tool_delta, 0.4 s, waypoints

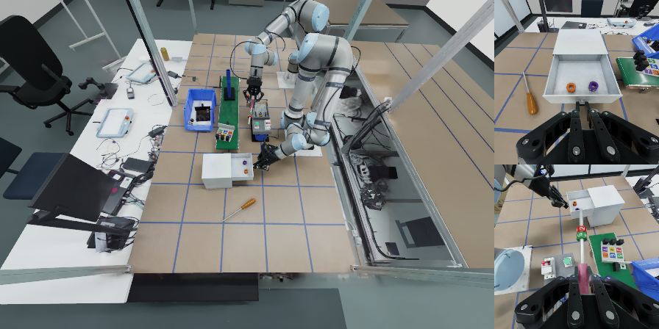R 66 767 858, -7 87 -50, -99 0 14, 21. L 90 891 489, -64 76 -4, -6 0 100, 15. Camera 1032, 4 87 49, 100 -5 0

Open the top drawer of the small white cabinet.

R500500500500500500480 L500500500500500500520
